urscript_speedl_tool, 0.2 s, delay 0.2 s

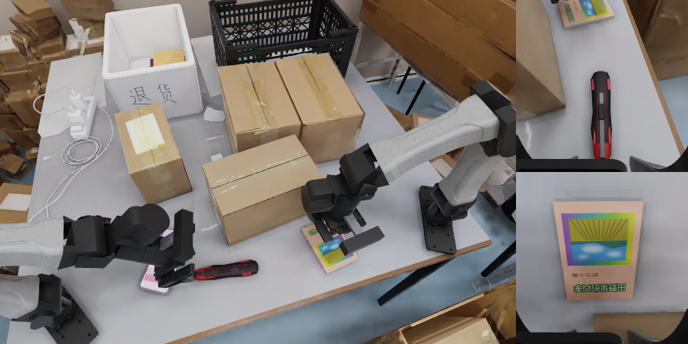R 157 698 375, -6 100 5, -91 -3 -40, 57. L -156 685 226, 68 72 8, 11 0 -99, 58. Camera 766, 0 81 58, 100 0 0

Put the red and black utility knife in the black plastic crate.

speedl(in_tool([-0.012, -0.003, 0.042, 0.02, 0.00, 0.00]), a=5) # right
rq_move(56) # right
speedl(in_tool([-0.030, 0.004, 0.061, -0.01, -0.03, 0.00]), a=5) # left
rq_move(56) # left
